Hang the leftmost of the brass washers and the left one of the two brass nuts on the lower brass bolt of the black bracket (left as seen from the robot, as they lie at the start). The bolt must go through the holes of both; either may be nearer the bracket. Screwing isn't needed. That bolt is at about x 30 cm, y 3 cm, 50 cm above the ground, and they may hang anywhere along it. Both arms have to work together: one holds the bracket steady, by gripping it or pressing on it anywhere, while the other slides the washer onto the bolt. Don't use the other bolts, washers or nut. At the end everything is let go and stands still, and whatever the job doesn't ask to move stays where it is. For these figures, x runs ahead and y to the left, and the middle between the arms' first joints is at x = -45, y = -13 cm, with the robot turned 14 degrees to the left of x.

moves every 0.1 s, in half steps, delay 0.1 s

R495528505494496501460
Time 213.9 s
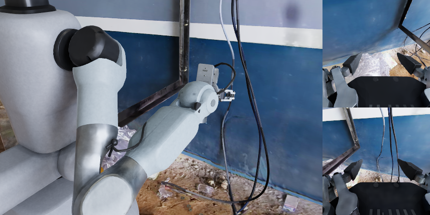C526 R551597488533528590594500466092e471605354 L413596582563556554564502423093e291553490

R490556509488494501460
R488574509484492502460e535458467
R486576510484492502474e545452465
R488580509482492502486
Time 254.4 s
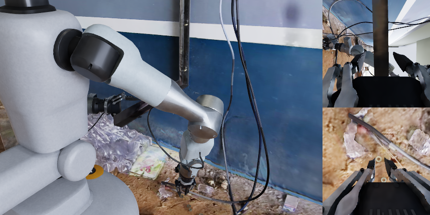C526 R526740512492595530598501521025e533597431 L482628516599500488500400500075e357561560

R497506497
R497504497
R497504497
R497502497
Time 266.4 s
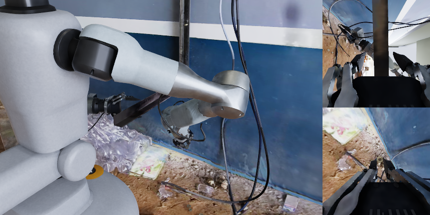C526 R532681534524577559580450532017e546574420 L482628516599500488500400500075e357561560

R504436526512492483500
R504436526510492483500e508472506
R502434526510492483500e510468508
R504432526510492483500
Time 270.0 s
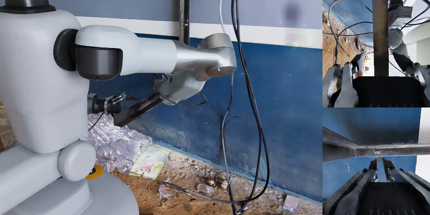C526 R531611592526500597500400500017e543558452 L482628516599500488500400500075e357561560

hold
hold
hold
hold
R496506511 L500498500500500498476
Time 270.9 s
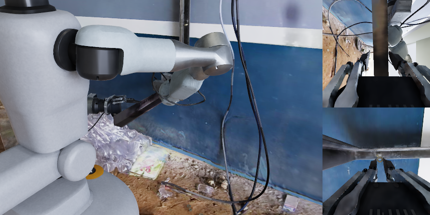C526 R529612596526500597500400500017e541558456 L483627516599500488500400500051e357561560

R499506513 L500498500500500500476
R499506513 L499498502500500500482
R498506511 L499502502500498500490
R500504508e492492516 L499502502500498500490
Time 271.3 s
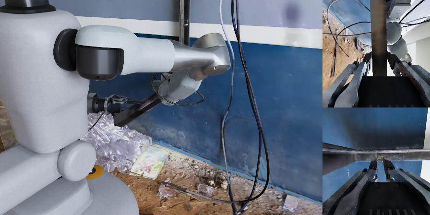C526 R529613598526500597500400500017e540558458 L483627516599499488499400500039e357561560

R502504508e494490516 L498502500500500502490
R501500504
hold
hold
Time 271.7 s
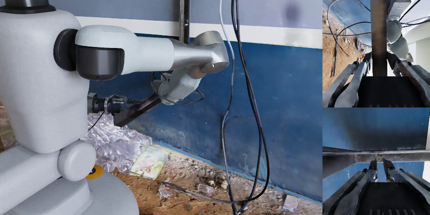C526 R529613599526500597500400500017e539558460 L483627516599500488500400500039e357561560

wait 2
R500500502
R503500503
R503500505
R503500505
hold
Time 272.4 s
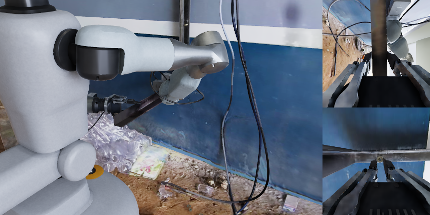C526 R529613600526500597500400500017e539558460 L483627516599500488500400500039e357561560

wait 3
R498502500
R499502502
hold
hold
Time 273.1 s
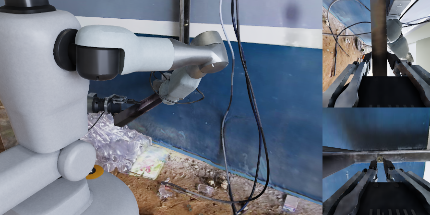C526 R530613600526500597500400500017e539558461 L483627516599500488500400500038e357561560

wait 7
R500500502
R503500503
R503500503
hold
hold
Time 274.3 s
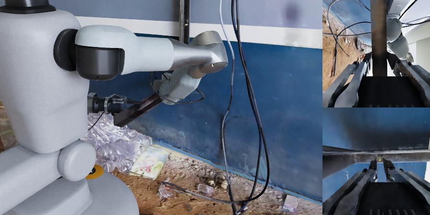C526 R530613600526500597500400500017e539558461 L483627516599500488500400500038e357561560

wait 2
R503498505
R504498509
R507498511
R509498512
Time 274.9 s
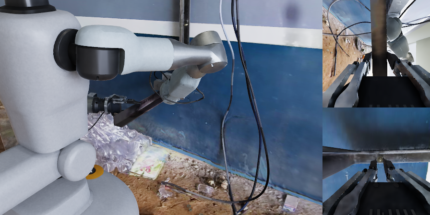C526 R530614602526500597500400500017e538558462 L483627516599500488500400500038e357561560

R509498512
R506498509
R503500505
hold
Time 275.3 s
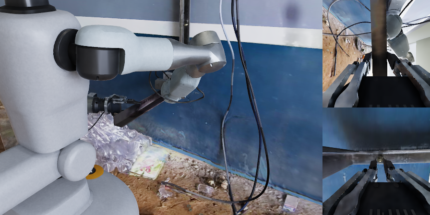C526 R532613604526500597500400500017e538558463 L483627516599500488500400500038e357561560

hold
hold
hold
R500498500502500500514
R500500500500500500513
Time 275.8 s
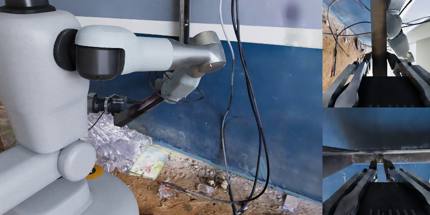C526 R532613604526500597500400500018e538558463 L483627516599500488500400500038e357561560

R500500500500500500510
hold
hold
hold
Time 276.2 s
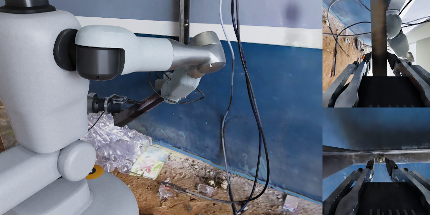C526 R532614604526500597500400500029e538558462 L483627516599500488500400500038e357561560

hold
R490498484
R480498470
R475500448
R474500434497500503500
R483504453
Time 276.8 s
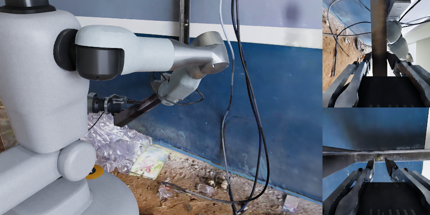C526 R528613597526500597500400500029e540557459 L483627516599500488500400500038e357561560

R500500455494502508500
R521496442488504511500
R528496429487506513500
R516496453492504510500
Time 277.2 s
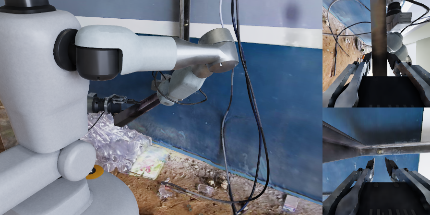C526 R531613584529509595508401507029e545553449 L483627516599500488500400500038e357561560

R511502452490502511500
R518506438487504513500e517462451
R528504428487506515500e518460438
R512502454492502508500
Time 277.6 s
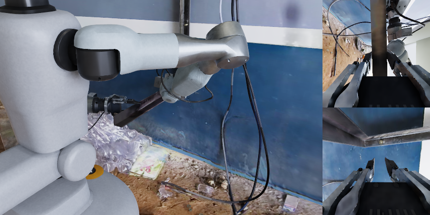C526 R535613573530519594517402514029e549547439 L483627516599500488500400500038e357561560

R508516455492504508493
R507532445489504513493
R515540433485506516494
R511524458490504511500
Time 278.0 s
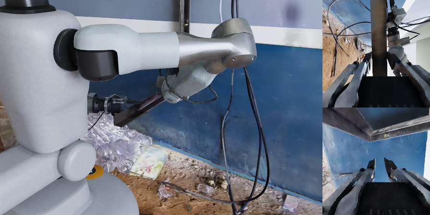C526 R538619563531528591526406520023e550544431 L483627516599500488500400500038e357561560

R502528465490504511500
R501544454485506516500e502486481
R504552446484506518500e503486477
R501554451485506516500
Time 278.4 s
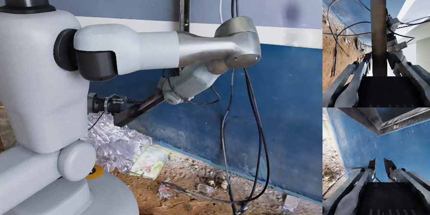C526 R538626555531539587536411527022e551543426 L483627516599500488500400500038e357561560

R501560452485506516500
R497564453485506516500
R500544467490504511500
R496544468490502511500
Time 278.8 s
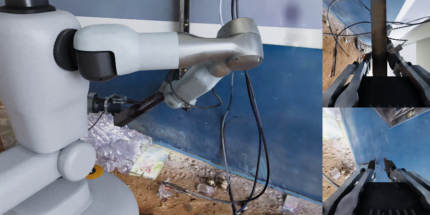C526 R538637547530550582546418533022e551544422 L483627516599500488500400500038e357561560

R497556462487504513500
R500568455485506516500
R501544471492504510500
R503546468490506509500
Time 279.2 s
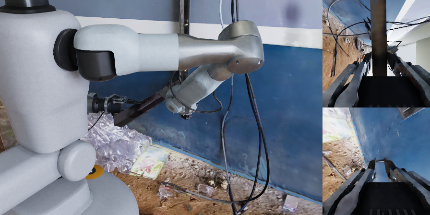C526 R537647541527558577554425538022e551545421 L483627516599500488500400500038e357561560

R499558461486506511500
R498566455487506513500
R503544468492504510500
R502546467490504511500
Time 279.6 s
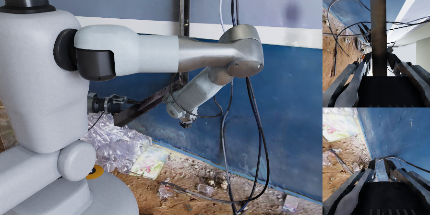C526 R537658534524566571561433542022e551547420 L483627516599500488500400500038e357561560

R501556463486506511500
R501566454485506514500
R501544469492504508500
R503546468492504508500
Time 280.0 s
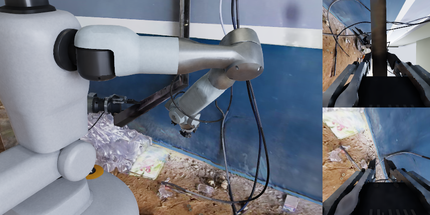C526 R536667528521572566567441544022e551549420 L483627516599500488500400500038e357561560

R499558463489504513500
R501568454485506514500
R503544468490504509500
R499544469490504511500
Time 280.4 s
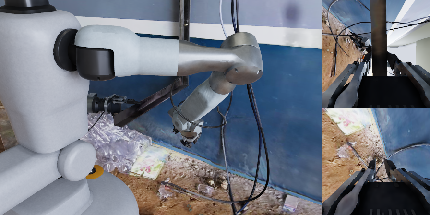C526 R536678521516579559574451546022e551552420 L483627516599500488500400500038e357561560

R497556464489506513500
R500566457487506513500
R501544469490504509500e498522492
R503544468490504509500e498524490
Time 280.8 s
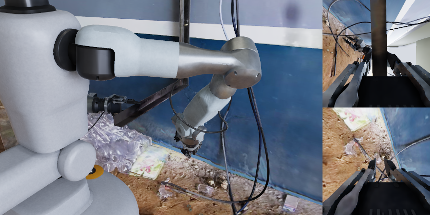C526 R535689514511585552579461547022e551555420 L483627516599500488500400500038e357561560

R500552465489504513500
R502564456487506513500
R503544470492504508500
R501544469490504509500
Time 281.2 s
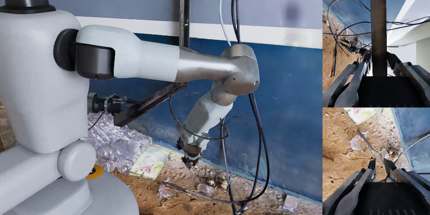C526 R535698508505589546583471547022e550559421 L483627516599500488500400500038e357561560

R499556463487506513500
R500564457487506513500
R505544470491504506500e495526495
R503544470490504509500e493530498
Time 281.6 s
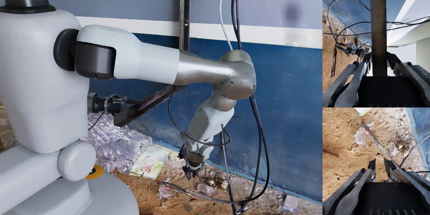C526 R534708501499592539587481546022e549563422 L483627516599500488500400500038e357561560

R500554467489506513500
R505566460487506513500
R503544470490504509500
R507546478493502506500
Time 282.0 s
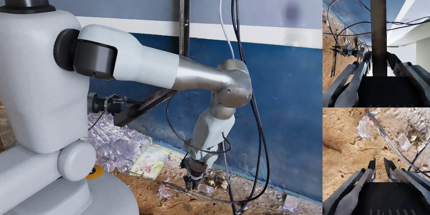C526 R533718495492594532589493544022e548569424 L483627516599500488500400500038e357561560

R502554481493502506500
R503558477493502506500
R504546481495502505500e486538501
R507530486e491528496
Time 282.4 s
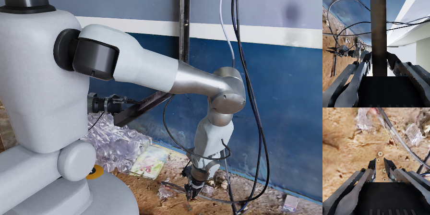C526 R533729491487595528590499543022e545576427 L483627516599500488500400500038e357561560

R504524493
R500524498
R500524498
R501520496
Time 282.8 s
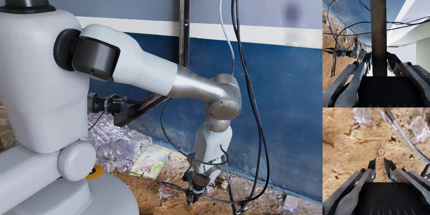C526 R533734490487595528590500543022e544580428 L483627516599500488500400500038e357561560

R501516498
R500514498
R500516498
R501516496
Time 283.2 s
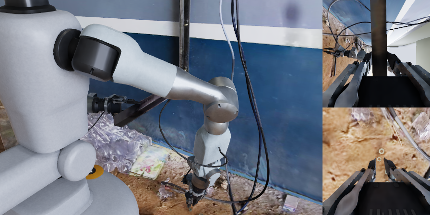C526 R534737490487595528590499543022e542582429 L483627516599500488500400500038e357561560

R501510496
hold
hold
hold
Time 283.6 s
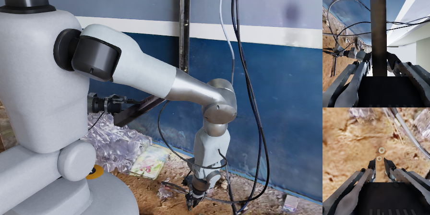C526 R534738490487595528590500543022e542584429 L483627516599500488500400500038e357561560

hold
R498504500
R498510500
R498512500
R501512498
R502506500
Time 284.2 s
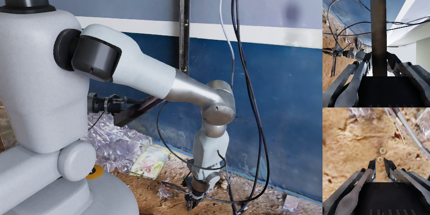C526 R533740490487595528590500543022e541585430 L483627516599500488500400500038e357561560

hold
hold
hold
hold
R502500500500498500484
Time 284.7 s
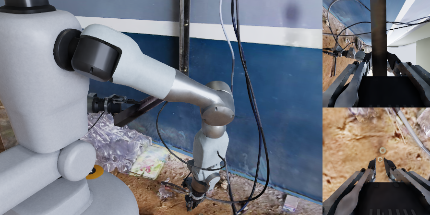C526 R533740490487595528590500543022e541586430 L483627516599500488500400500038e357561560

R502500500500498500484
R502500500500500500489
R500500498500500500494
R500500498500500500494
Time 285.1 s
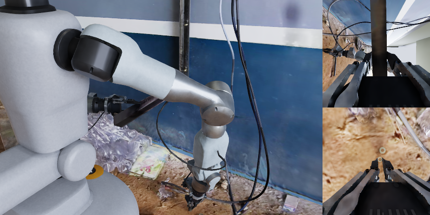C526 R534740490487595528590500543012e541585430 L483627516599500488500400500038e357561560

R500500498500500500494
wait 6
R501472504
R501446506
R503418528508496490490
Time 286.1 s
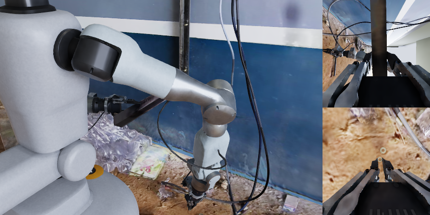C526 R534735490487595528590500543012e543581428 L483627516599500488500400500038e357561560

R500404545514492482490
R489400556519490483490
R490402560521492483490e516462455
R491404558518492481490e510472455
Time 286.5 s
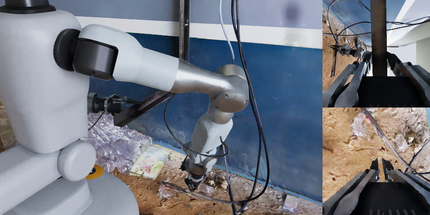C526 R536718499498593537587484546012e547571423 L483627516599500488500400500038e357561560

R493402563518492481490
R493400567520492481490
R497400564520492481490
R496402561520490481490
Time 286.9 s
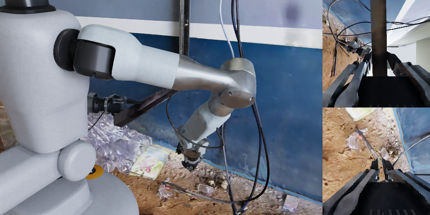C526 R536697512510586551580462547012e549565416 L483627516599500488500400500038e357561560

R496402563520490479490e503486477
R498402560520492479490e501492479
R496402561520494481490
R498404560518492481490
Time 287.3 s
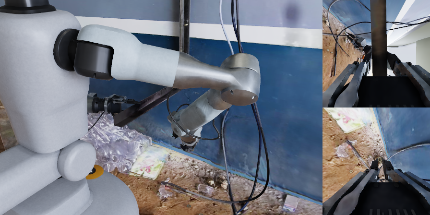C526 R536677524520575563569444545012e550562413 L483627516599500488500400500038e357561560

R499400564520490479490
R502400561520492479490
R500402560520492479490
R502402561520492479490
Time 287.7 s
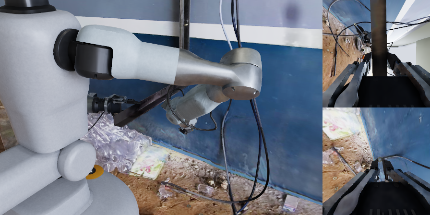C526 R536659535525564573559430541012e550559413 L483627516599500488500400500038e357561560

R500402562520492479490
R500400562520492479490
R500402562520492479490
R499404566520492479490e500498516
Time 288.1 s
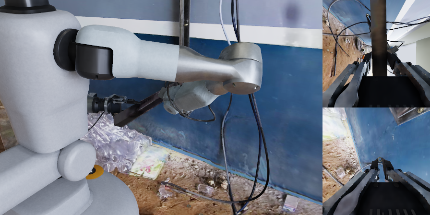C526 R537637549530547583543415532012e551556416 L483627516599500488500400500038e357561560

R498406568519490477490e499500523
R495414573521490476490
R496424579523492474490
R492446578520494479490
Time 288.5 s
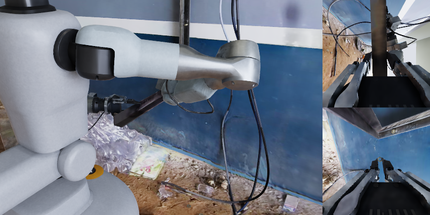C526 R536621561530531590528407523012e551556421 L483627516599500488500400500038e357561560

R490466572515494484490
R491474568513496485490
R488484571513496485490
R484496572513496485490
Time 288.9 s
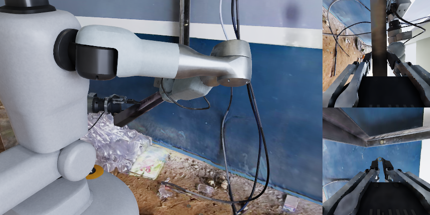C526 R532613578529515595514402511012e548559434 L483627516599500488500400500038e357561560

R485504567511496485490
R492504543506498490490
R496502536506498492490
R495502538508498492490
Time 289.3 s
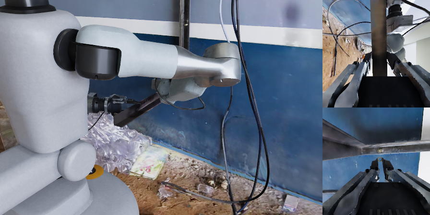C526 R529613588527506596506400505012e545563445 L483627516599500488500400500038e357561560

R493504539506498492490
R495502532504498493490
R500498527505498495490
R499500521503500495490
